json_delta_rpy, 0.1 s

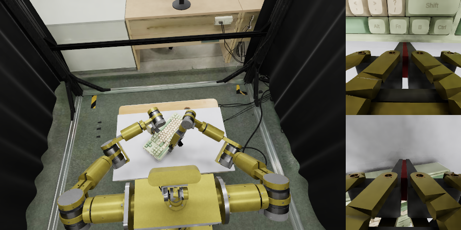R 385 11 43, -23 37 -90, -70 58 42, 0. L 527 127 41, 11 11 -99, -74 67 -1, 0. Camera -102 0 1312, 51 -2 -86, -7 -100 -2

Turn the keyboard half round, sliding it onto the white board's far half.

{"right": {"position": {"x": 4.2, "y": 7.2, "z": -0.3}, "rotation": {"roll": 0.0, "pitch": 0.5, "yaw": -4.3}}, "left": {"position": {"x": 11.1, "y": -4.7, "z": 0.0}, "rotation": {"roll": -0.2, "pitch": -0.6, "yaw": -4.6}}}
